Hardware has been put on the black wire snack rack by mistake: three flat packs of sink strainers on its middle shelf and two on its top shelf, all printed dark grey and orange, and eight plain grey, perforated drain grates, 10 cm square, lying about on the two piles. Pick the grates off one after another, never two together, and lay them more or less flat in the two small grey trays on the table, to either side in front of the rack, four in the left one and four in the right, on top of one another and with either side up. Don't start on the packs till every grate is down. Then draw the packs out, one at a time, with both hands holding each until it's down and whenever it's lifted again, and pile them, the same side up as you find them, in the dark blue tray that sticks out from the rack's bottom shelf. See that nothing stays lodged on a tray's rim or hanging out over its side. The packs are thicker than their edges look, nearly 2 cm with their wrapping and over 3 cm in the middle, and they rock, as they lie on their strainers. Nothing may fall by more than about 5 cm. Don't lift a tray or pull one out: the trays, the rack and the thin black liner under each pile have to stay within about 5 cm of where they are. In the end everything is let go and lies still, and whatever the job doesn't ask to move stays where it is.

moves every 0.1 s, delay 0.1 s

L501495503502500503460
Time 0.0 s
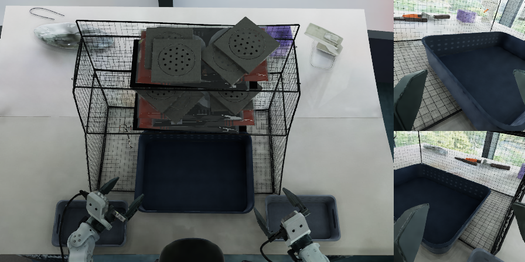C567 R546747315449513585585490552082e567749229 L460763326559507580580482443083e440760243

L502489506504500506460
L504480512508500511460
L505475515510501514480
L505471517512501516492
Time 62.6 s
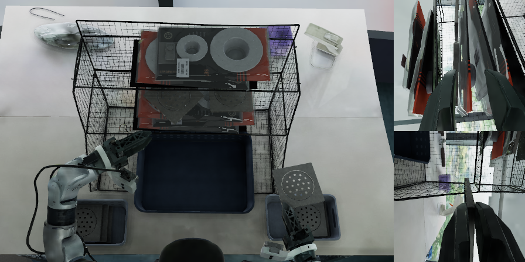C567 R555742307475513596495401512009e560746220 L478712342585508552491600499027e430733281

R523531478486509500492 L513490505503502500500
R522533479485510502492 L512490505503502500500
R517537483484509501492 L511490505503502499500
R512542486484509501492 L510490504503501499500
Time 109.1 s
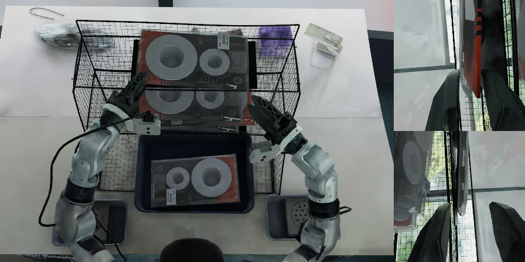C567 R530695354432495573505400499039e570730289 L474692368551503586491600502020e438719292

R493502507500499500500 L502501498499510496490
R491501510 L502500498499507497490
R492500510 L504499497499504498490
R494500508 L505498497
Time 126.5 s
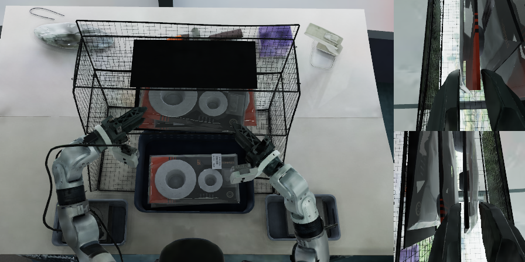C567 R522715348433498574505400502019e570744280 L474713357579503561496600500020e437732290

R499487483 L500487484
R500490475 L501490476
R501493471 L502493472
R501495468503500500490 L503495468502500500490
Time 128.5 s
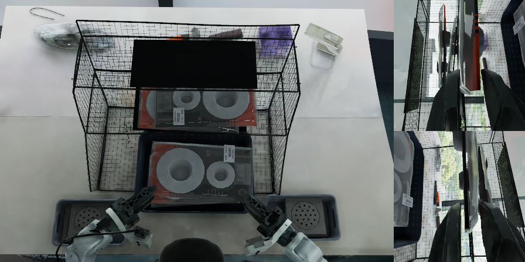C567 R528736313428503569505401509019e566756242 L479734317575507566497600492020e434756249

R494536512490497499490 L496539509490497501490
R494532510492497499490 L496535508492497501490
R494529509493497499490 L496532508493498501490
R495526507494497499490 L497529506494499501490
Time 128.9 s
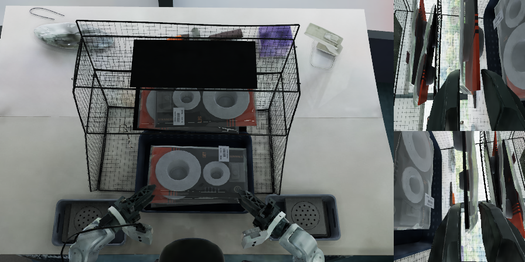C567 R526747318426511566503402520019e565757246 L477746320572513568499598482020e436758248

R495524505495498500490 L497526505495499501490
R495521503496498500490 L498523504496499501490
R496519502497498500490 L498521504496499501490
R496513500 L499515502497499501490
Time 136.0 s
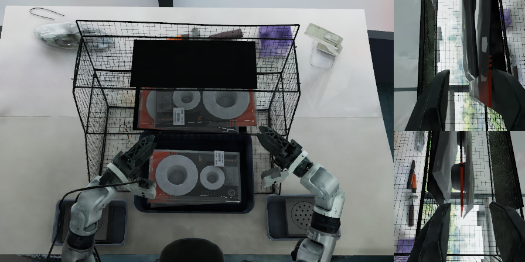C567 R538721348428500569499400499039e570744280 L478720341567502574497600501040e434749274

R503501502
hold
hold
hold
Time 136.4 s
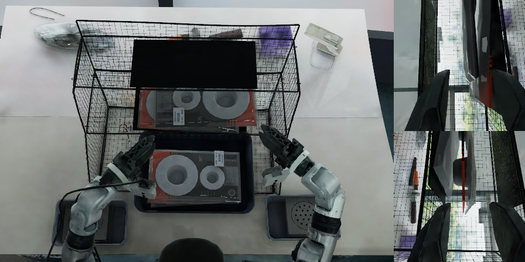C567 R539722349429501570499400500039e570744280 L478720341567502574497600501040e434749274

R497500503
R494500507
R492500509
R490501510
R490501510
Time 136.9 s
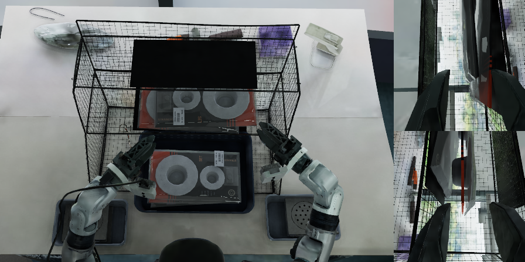C567 R537721351429501570498400500039e569743282 L478720341567502574497600501040e434749274

R489501510501499501500
R489501509
R489501509
R489500508
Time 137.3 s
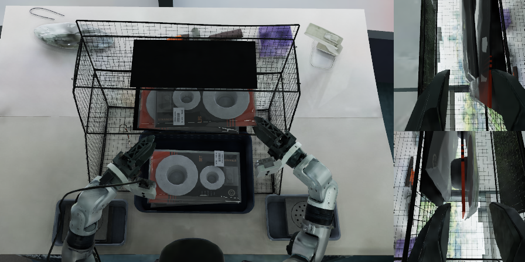C567 R534721354429500571499400499039e567743284 L478720341567502574497600501040e434749274

R490500507
R493501504500499500461
R495502502500499500461
R496501500500499500476
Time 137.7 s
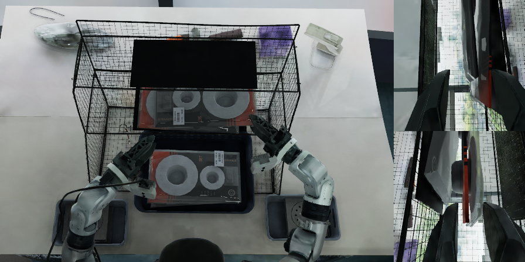C567 R532722356429501571499400500020e566742286 L478720341567502574497600501040e434749274

R496500500500499500480
R496501499500496502481
R496501499500492503481
R496502499500490504490 L503501504
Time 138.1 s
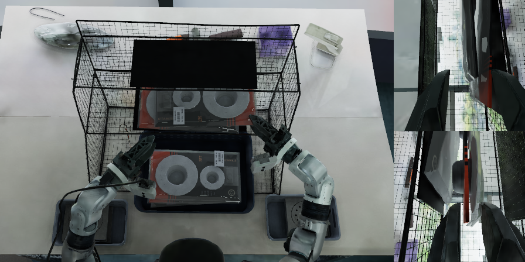C567 R533722357428500570500400500019e566742286 L478720341567502574497600501040e434749274

R496503498500489504490 L506502508
R496502497500492503490 L509504511
R497501497500495501490 L510505510
R496501498 L507504507
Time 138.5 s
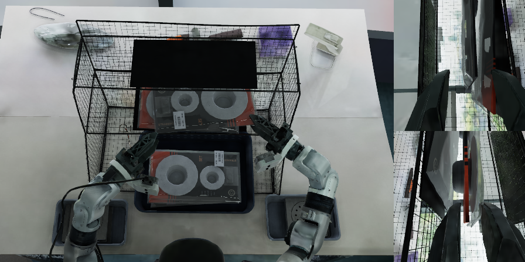C567 R533723357423497563504400500019e565738289 L480719344567501574496600502040e435749276

R496500499 L506503506
R496500499 L506502506
R496500499 L507502506
R497500499 L507502507
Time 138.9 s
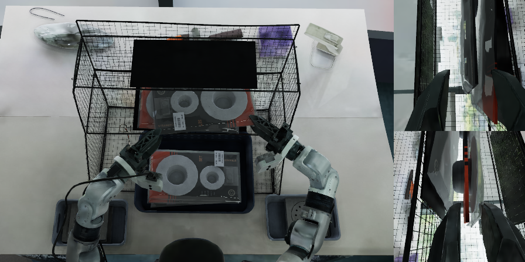C567 R532723357422497562504400500019e565737290 L482720346567502574496600501040e436749278

R498500499 L507501507
L506501505
L504502502499500499461
L502502501500500499461
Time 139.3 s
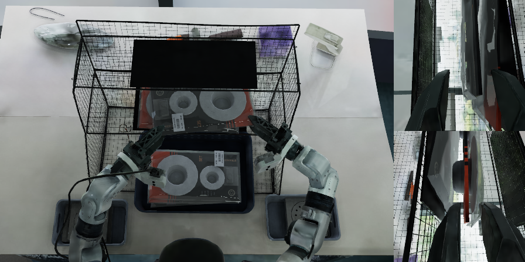C567 R532723356421497562503400500019e565737290 L483720348567502574496600501025e438748280

L502501500500500499476
L502501500500500499482
L502500500500500499482
L502500499500501499482
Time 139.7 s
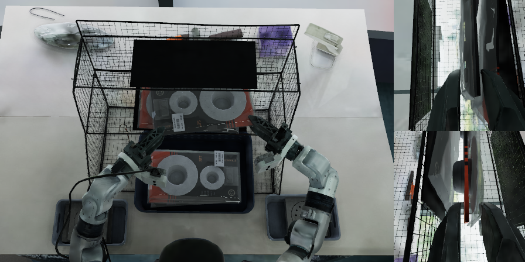C567 R532723356421498562503400500019e565737290 L483720348567502574496600501019e438748280

hold
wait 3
R499496499 L501496499
R499491498 L501492498
R499489491 L500489491
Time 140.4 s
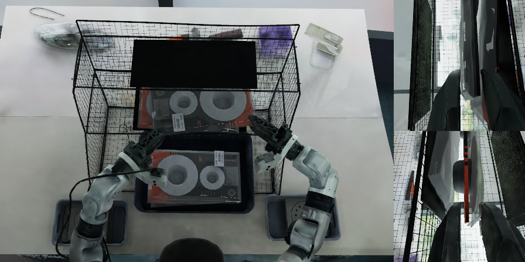C567 R532722356422499562503400501019e566738289 L484720348567502574497600500019e438749279

R498488483 L500488483
R498490475 L499490475
R498491470503500501490 L499492470
R498493465504501501490 L499494467504501499490
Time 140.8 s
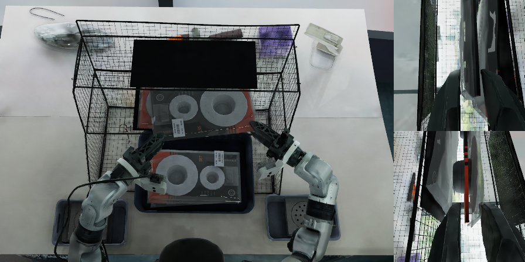C567 R532721349422499562503400502019e568742283 L484718341567503574496600499019e437750276

R498492463506502500490 L499494466505502499490
R497493461506503500490 L499496465505503499490
R497495461505503500490 L499497465505504499490
R497498460504503500490 L498500465504505500490
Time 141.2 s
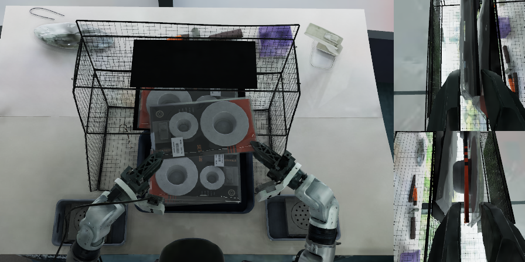C567 R532721336424496565503400498019e571749271 L483719329569500573497600503019e435753268

R497500460504504500490 L498502465503505500490
R496505460501504501490 L497506466501505500490
R495508462499504500490 L496509467499505500490
R494516469496504501490 L495516473496504500490
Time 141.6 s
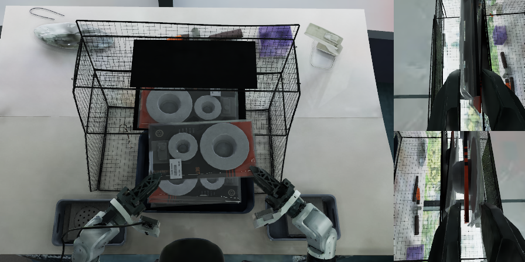C567 R531724322427496568503400498019e569754257 L482722318572500569497600503019e435756258

R492523475493503502490 L494521479493504501490
R492530488490503502490 L494527491490504502490
R492534498489502502490 L494529501488503503490
R493535507489501502490 L496530508488502503490
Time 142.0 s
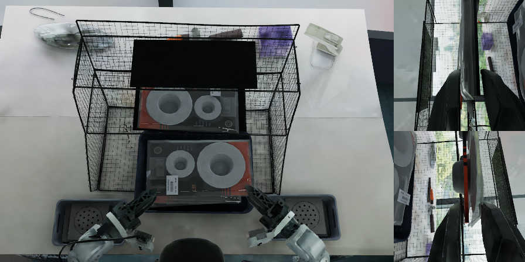C567 R529731316429501570505400506019e566757248 L480728314574506567496600495019e435757250

R495535510489501502490 L497529511488502503490
R496531511491501502490 L498526512490502503490
R497528510492501502490 L499524511491502503490
R497526509493500501490 L500522509493502502490
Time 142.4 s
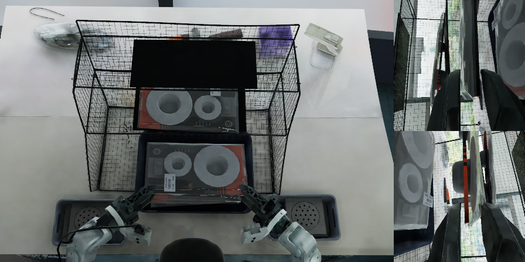C567 R527743320429507570509402519019e562760248 L478738319574517565493598482019e434756251

R498523508494500501490 L500520508494502502490
R498520506496500501490 L500518506495502502490
R498519504497501501490 L501516505496502502490
R499513502 L501511502498501501490
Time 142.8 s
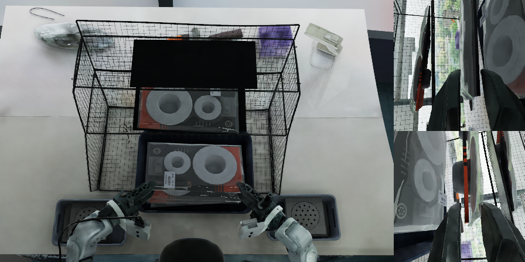C567 R526750323429510570510403524019e561761249 L477744322575521563492597477019e434756253

R499511502 L501510501498501501490
R499511501498500500490 L501509501
R499510501 L501509500
R499509501 L502508500
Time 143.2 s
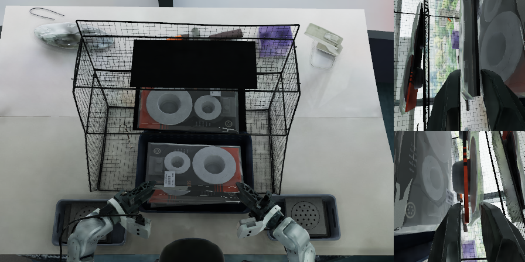C567 R526753324429511570510404525019e560761249 L477747323574523563492597475019e435757253

R499510501 L502508500
R499509500 L502507500
R499509500 L501507499
R499509500 L501507499
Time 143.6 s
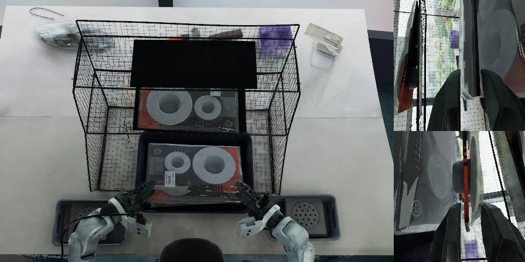C567 R526755324430511570510404526019e560761249 L477749323574523563491597475019e435757253

R499507499 L501506499
R499505499 L502504498
R499503498 L502502498
R499503498 L502501498
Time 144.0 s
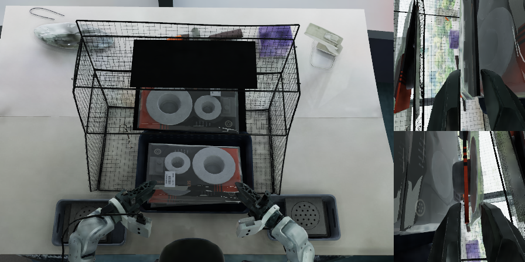C567 R526756324430511570510404526019e560761250 L477750324574523563491597475019e436758253

R499503498 L502501498
R499503498 L502501498
R499502499 L501501498
L501501498
L501500498
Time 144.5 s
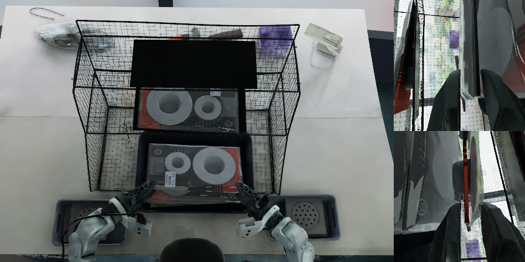C567 R526756324430511570510404526019e560761249 L477750324574523563491596475019e435757254

L501500498
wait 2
R500501499492500500522 L500500498493501505522
R501501499485500499522 L500501498487502509522
R502500498479500498516 L497501500483500512517
R505499499478501498500 L493502502482497512500
R507497496480501498500 L490500500483496511500
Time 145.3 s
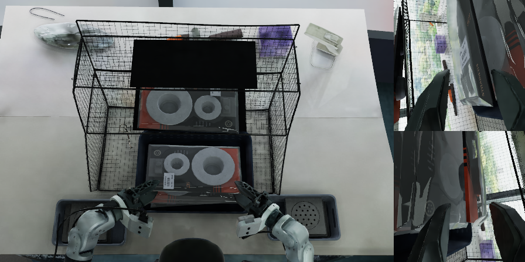C567 R526757323430528565506411544039e563760250 L478750322573542554477589461040e431752257

R510497493482502498500 L488498498485496510500
R515492489490502499500 L483492495491496506500
R519487488497501501500 L479487493496496502500
R517482490506500502500 L480479496503497497500
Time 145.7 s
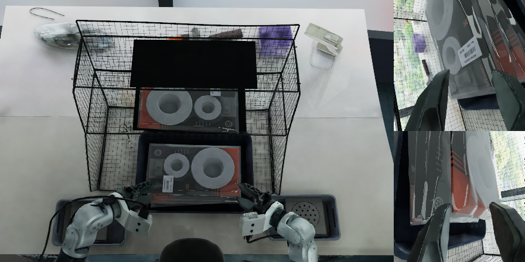C567 R528755320430538561504418557039e566758251 L476749319569554548471582450040e428748260

R513476493512499503500 L484474499508498494500
R508477498515499504500 L489475503511499492500
R505479501515499504500 L493478505511498491500
R502475509512501502500 L493476515509497494500
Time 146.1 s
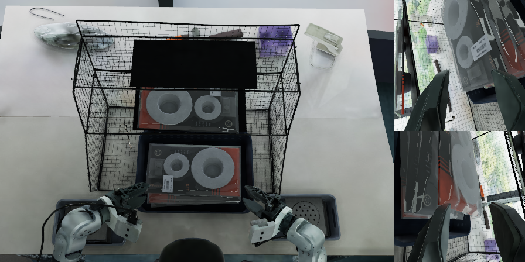C567 R531748318427525563507410544039e567757250 L473740317574542552477589461040e427747259

R499468516510503500500 L492473523507495498500
R498467525511505499500 L488477533507494500500
R498471530513507498500 L485485537507493500500
R500484522508505498500 L485494529504494501500
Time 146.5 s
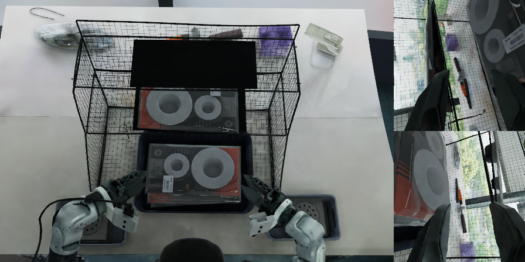C567 R528735325428514568508404528039e567757256 L472730325575534557480594471040e428745264

R502491518506505498500 L485496527504494502500
R502493518507505498500 L485493529505494502500
R502491521509505498500 L484492532506494501500
R502493520510504498500 L484494530506494501500
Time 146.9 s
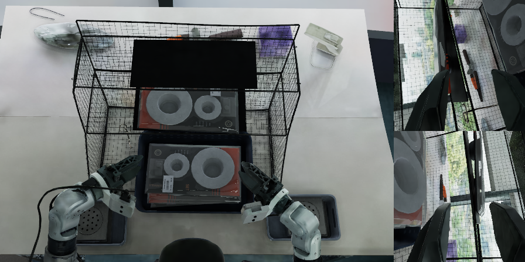C567 R527732330431509572507402519039e566757261 L470728332573531561479595477040e428744269

R504495519510503498500 L484496527505494501500
R505496517510503498500 L485497525505495502500
R506497516508503498500 L486497523504496501500
R505497514507502498500 L488497521503496501500
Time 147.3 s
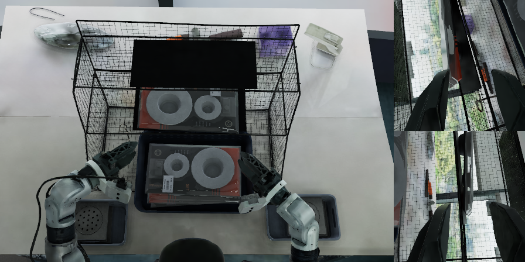C567 R527730336433500574506400506039e564757266 L466726341571527565477596484040e430741275

R504498510504502499500 L490499514502496500500
R503498508503501499500 L492499513501496501500
R502498508 L494498513502497500500
R502498508 L494497513501497500500
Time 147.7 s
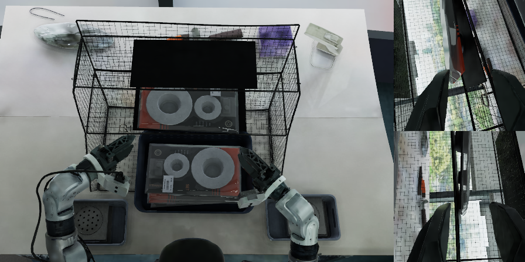C567 R527729338433498574505400501039e564757267 L465726344571526566477596486040e430740277

R502498508 L495499511500497500500
R501498507 L497498511500497500500
R501498507 L497498510501497500500
R502499505 L498498510501496500500
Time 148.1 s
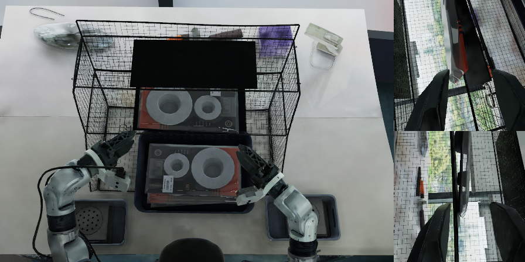C567 R526729340432498573504400501039e563757269 L466726346571526566476596488040e431740279

R503498504 L498498510500496500500
R504498503 L498497508500497500500
R504498503 L496497506
R504498503 L495498505500497500500
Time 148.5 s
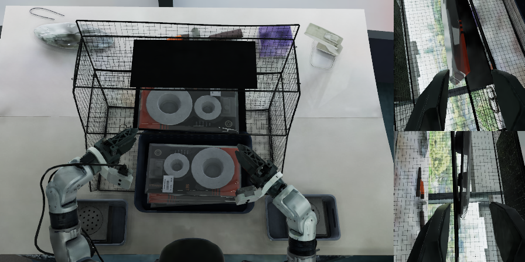C567 R525730340432498573504400501039e563757270 L467726347570526566476596488040e432740280

R504498503 L495497505500497499500
R504498503 L495497505500497499500
R504498502 L495496505500497499500
R503498501 L495497504500497500500
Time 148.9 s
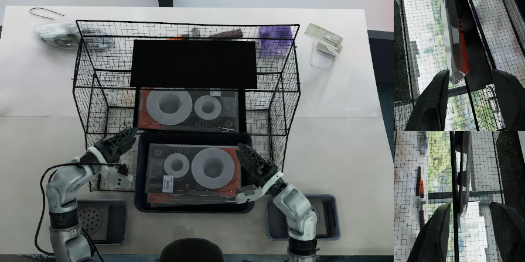C567 R526729341433497574505400501039e563757270 L466726348570526567476596487040e432739281

L497498503
L498499501
hold
hold
